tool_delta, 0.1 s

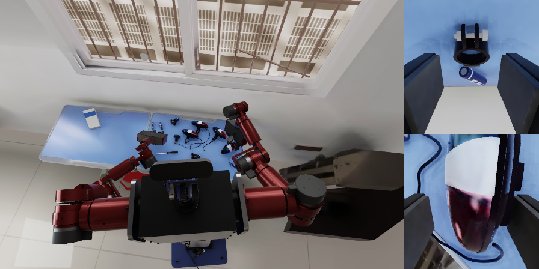R 169 1226 587, -11 94 -32, -58 20 79, 55. L -281 1238 673, 12 73 67, -98 0 18, 41. Camera 1267, -1 88 47, 100 1 0

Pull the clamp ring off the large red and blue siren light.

R500500500500500500499 L500500500500500500499
